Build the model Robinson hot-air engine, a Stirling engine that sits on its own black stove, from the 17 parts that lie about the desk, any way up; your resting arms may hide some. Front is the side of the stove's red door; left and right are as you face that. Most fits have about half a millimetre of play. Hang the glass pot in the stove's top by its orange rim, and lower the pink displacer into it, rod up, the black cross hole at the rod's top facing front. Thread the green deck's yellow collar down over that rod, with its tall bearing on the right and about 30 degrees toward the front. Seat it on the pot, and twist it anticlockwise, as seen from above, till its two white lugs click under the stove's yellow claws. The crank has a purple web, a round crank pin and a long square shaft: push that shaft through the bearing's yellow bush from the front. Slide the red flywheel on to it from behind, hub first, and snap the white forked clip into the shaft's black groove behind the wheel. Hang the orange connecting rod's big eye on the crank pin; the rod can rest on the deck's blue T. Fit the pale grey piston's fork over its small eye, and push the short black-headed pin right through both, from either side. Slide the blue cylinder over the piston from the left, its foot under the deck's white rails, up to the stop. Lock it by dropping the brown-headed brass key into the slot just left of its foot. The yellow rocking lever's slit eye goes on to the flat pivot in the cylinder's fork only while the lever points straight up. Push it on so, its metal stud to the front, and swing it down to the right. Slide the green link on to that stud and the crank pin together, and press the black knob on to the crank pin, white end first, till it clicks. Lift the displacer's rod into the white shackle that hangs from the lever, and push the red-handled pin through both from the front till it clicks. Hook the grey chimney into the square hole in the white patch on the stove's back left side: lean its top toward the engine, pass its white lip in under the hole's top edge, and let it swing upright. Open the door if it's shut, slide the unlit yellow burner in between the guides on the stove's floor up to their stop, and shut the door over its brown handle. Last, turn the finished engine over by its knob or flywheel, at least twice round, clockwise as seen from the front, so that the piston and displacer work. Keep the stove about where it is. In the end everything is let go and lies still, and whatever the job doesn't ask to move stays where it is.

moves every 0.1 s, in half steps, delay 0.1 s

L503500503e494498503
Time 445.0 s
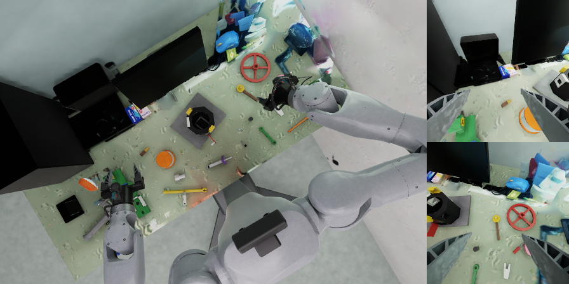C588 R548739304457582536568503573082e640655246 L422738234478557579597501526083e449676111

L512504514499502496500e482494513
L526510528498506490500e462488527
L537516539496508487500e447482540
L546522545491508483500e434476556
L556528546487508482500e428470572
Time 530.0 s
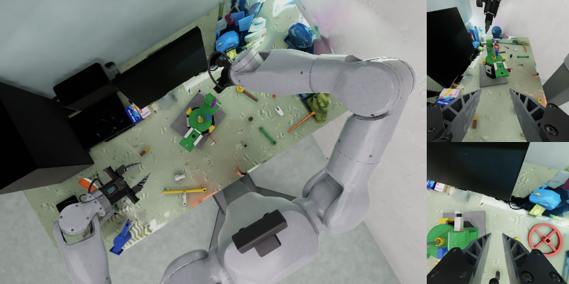C588 R513745320471594519568506573017e581631279 L445727233561558555567500426046e435684127

R651656602498508490500e519606541
R671650577498504484500e523600531
R656622549498502484500e521580518
R608578521498502487500e514552508
R547532506498500493500e506522503
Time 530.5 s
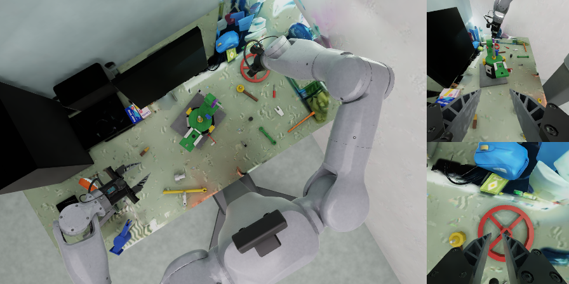C588 R548777337481596519571500571017e584650286 L445727233561558555567500426046e435684127

R509506503
hold
hold
hold
R499500501501500501524
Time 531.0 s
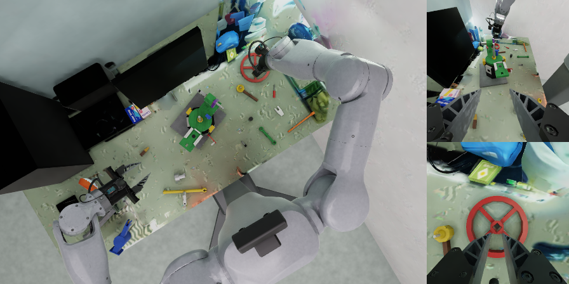C588 R549777337482597519570500571017e585652286 L445727233561558555567500426046e435684127

R497500500501500501524
R499500499500500500513
hold
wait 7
R497520506e487518504
R490556513e468550510
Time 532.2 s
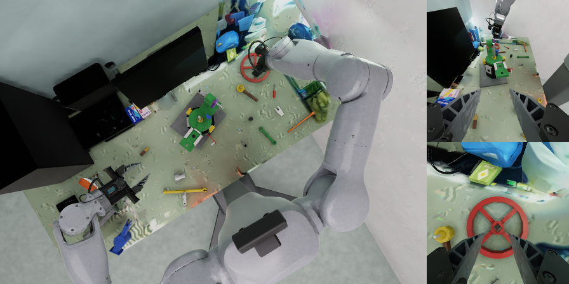C588 R548778338481596519570500571040e585653286 L445727233561558555567500426046e435684127

R489568511e462562510
R496544501e479538505
R500514500
hold
hold
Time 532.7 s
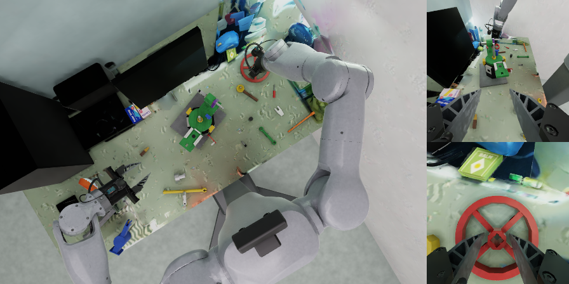C588 R547787339481596519570500571040e580661288 L445727233561558555567500426046e435684127

hold
R500500503500500500460
R500500503500500500460
R500500500500500500475
R500500500500500500477
R500500500500500500477
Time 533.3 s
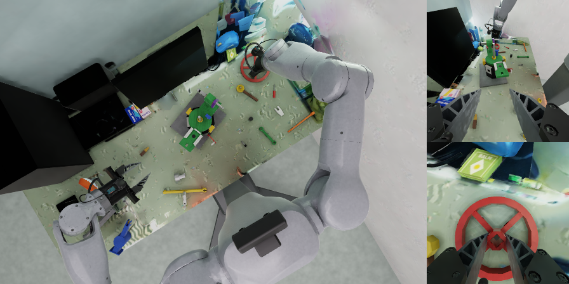C588 R547787340481596519570500571025e581658287 L445727233561558555567500426046e435684127

R500500500500500500477
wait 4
R500478500e507482498
R500430503e524444493
R500390506e539416485
R497398509e537426482
R497448506e520464488
R500484503
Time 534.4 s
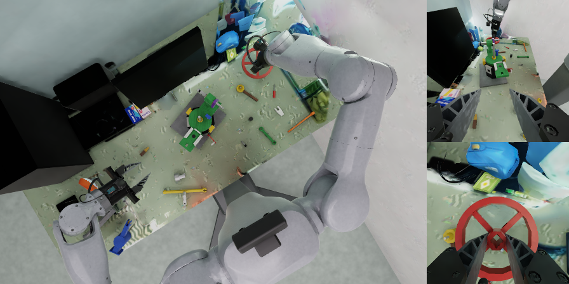C588 R546769340481596519570500571025e585648286 L445727233561558555567500426046e435684127

hold
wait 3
R501498501503498500490e501496499
R497488506510488498490e501488496
R489474509518476495490e501476493
R478458512527468495490e503464489
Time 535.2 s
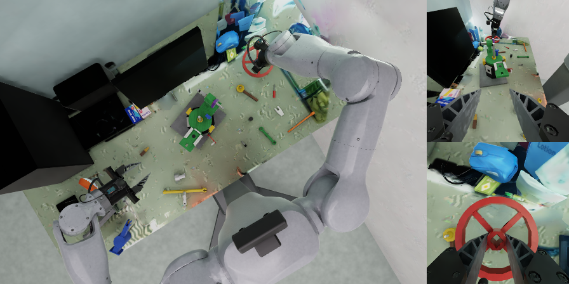C588 R546767341481595524563493577025e586644284 L445727233561558555567500426046e435684127

R465442508535460498490e501452484
R450428499538452501490e504444479
R436418483540446505490e505442474
R423408467540442511490e509440470
R419406443537442514490e511440466
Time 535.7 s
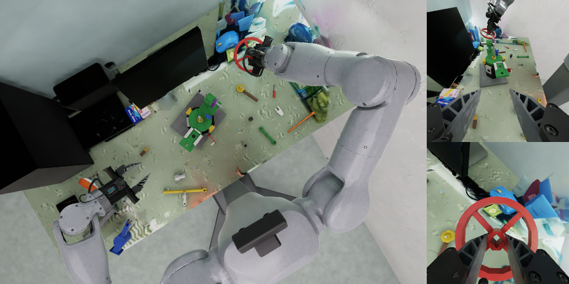C588 R533749339463582544525463590025e588632279 L445727233561558555567500426046e435684127

R415404423533444518490e511440463
R421408404526446519490e512444462
R431412394519450521490e514450460
R442422393513456521490e514458463
R458436403510464518490e512466467
